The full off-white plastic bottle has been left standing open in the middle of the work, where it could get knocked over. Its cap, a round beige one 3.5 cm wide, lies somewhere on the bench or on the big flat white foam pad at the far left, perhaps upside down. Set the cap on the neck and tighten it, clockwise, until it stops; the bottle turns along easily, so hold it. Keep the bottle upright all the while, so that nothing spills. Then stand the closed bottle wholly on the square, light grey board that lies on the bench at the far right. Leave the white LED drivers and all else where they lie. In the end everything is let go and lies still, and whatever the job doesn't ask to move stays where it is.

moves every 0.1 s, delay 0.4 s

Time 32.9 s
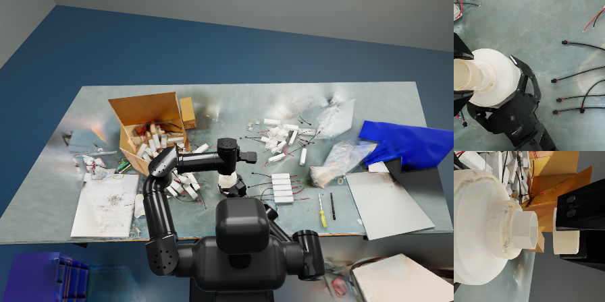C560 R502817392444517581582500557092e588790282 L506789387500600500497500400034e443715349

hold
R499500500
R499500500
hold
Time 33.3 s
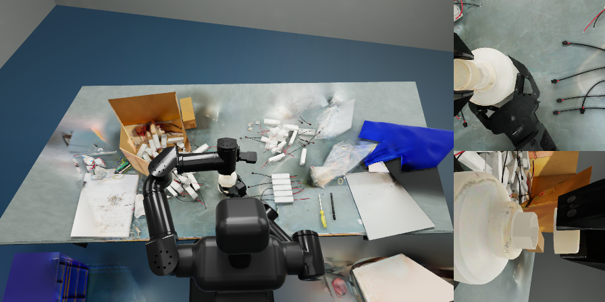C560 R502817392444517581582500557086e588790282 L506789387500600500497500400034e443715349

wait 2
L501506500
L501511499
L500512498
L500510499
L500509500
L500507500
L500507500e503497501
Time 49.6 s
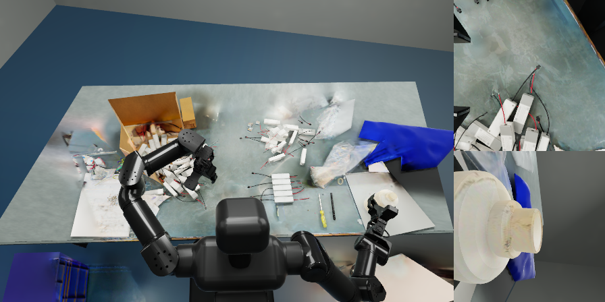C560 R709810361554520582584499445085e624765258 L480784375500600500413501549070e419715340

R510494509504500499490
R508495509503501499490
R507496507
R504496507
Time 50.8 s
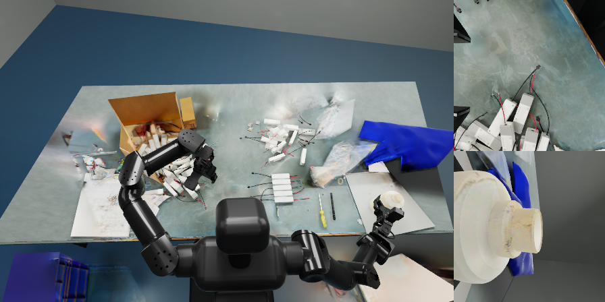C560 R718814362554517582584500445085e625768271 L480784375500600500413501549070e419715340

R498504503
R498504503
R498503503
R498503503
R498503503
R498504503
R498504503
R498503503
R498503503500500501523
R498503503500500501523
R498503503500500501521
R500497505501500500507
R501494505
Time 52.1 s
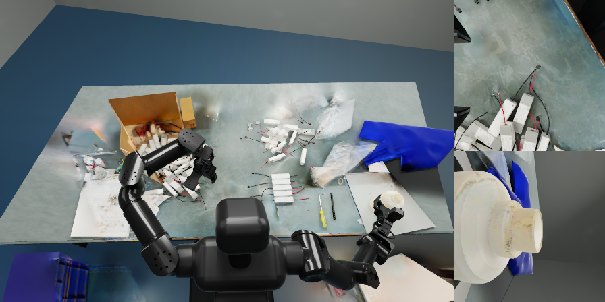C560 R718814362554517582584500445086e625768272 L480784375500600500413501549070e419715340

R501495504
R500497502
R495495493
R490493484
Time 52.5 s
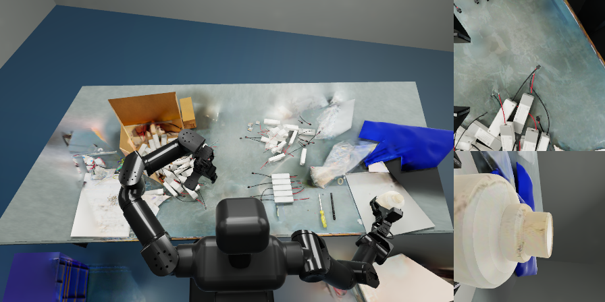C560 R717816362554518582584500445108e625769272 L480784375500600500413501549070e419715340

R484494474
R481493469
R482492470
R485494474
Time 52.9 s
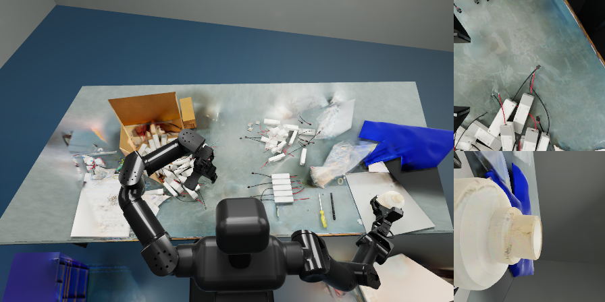C560 R716813361554517582584500445108e625768268 L480784375500600500413501549070e419715340

R488495479
R493498487
R495498489
R495496490
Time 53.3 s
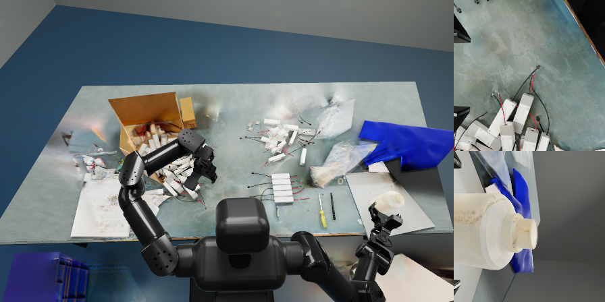C560 R709810351554517582584500445108e623765253 L480784375500600500413501549070e419715340

R495497489
R496498491
R496498492
R496498493
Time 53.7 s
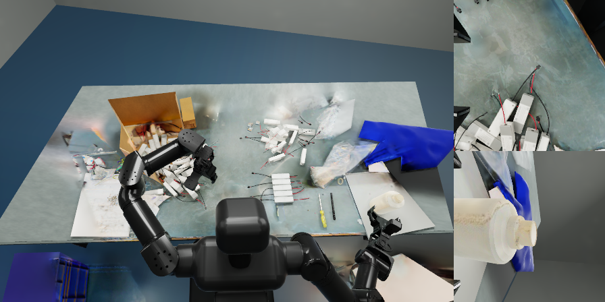C560 R706808346554517583584500445108e621763246 L480784375500600500413501549070e419715340

R496497493
R497497493
R499499494
R500500497
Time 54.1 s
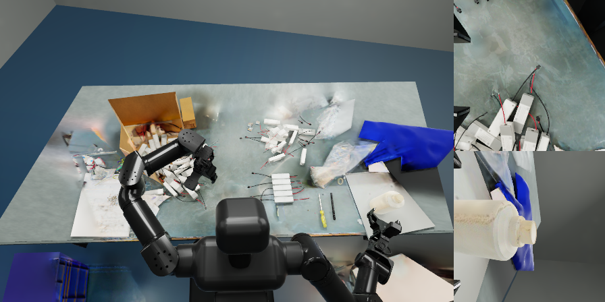C560 R704807343554517582584500445108e620762243 L480784375500600500413501549070e419715340

hold
hold
hold
hold
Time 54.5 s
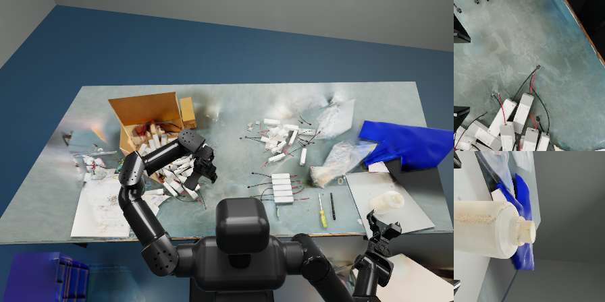C560 R703807341554518582584500445108e619761241 L480784375500600500413501549070e419715340

hold
hold
hold
hold
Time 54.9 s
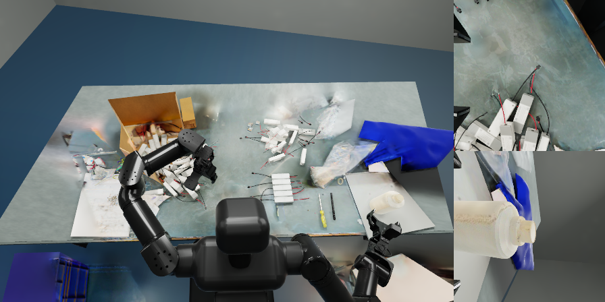C560 R703807341554518582584500445108e619761241 L480784375500600500413501549070e419715340

hold
hold
hold
hold
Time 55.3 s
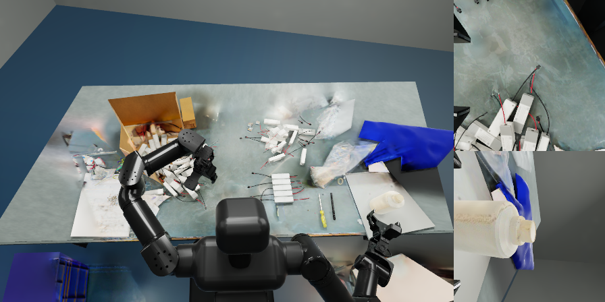C560 R703807341554517582584500445108e619761240 L480784375500600500413501549070e419715340

hold
hold
hold
hold
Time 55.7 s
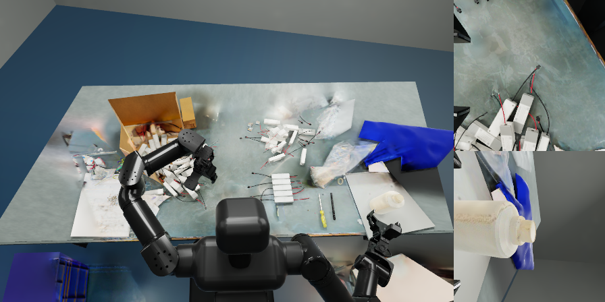C560 R703807341554517582584500445108e619761240 L480784375500600500413501549070e419715340

done
